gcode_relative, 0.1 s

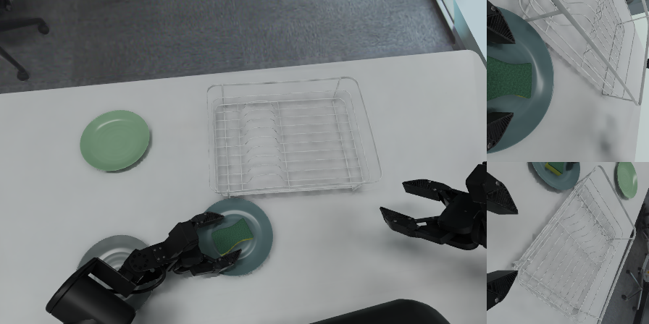R 312 -286 191, 58 41 -71, 57 -82 -1, 71. L 321 48 37, 28 -79 -55, -94 -34 0, 85. Camera 153 44 819, 41 -6 -91, -15 -99 0

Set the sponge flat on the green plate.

T1 G91 G1 X0.0 Y0.0 Z0.0 A0.0 B0.0 C0.0 S72.2
T2 G91 G1 X-0.5 Y0.1 Z-2.3 A0.0 B0.0 C0.0 S83.9
